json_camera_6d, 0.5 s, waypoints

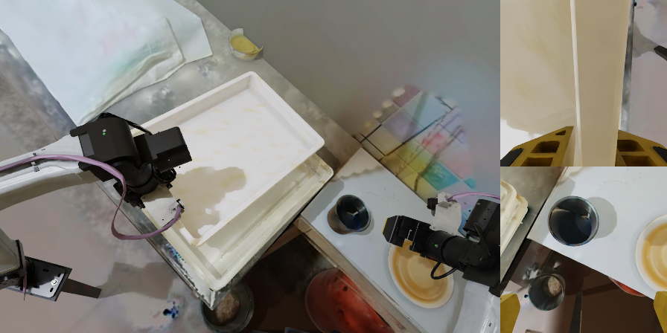R 366 153 674, -6 -2 100, 95 31 6, 94. L -209 59 657, -4 36 93, -74 61 -27, 16. Camera 884, 22 -44 -87
{"right": {"position": [0.366, 0.153, 0.674], "rotation": [0.311, -0.951, -0.001, 0.949, 0.310, 0.064], "gripper": 0.094}, "left": {"position": [-0.209, 0.059, 0.657], "rotation": [0.669, 0.702, -0.243, -0.742, 0.612, -0.275], "gripper": 0.016}}

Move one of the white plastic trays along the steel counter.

{"right": {"position": [0.366, 0.153, 0.674], "rotation": [0.311, -0.951, -0.001, 0.949, 0.310, 0.064], "gripper": 0.094}, "left": {"position": [-0.253, -0.080, 0.663], "rotation": [0.622, 0.730, -0.284, -0.772, 0.632, -0.064], "gripper": 0.000}}
